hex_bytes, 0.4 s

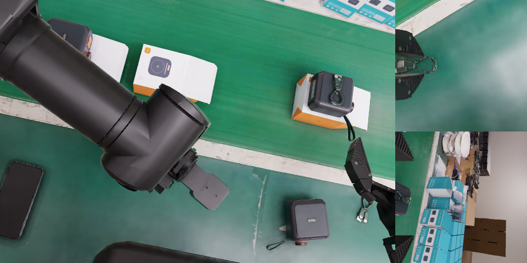R 423 591 141, -5 26 96, 100 -3 6, 108. L 34 781 75, 0 100 -1, -65 -1 -76, 27. Camera 845, 14 97 21, 99 -15 0

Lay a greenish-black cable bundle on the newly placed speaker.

80080080080080080000061D7795878077FD8C7D00
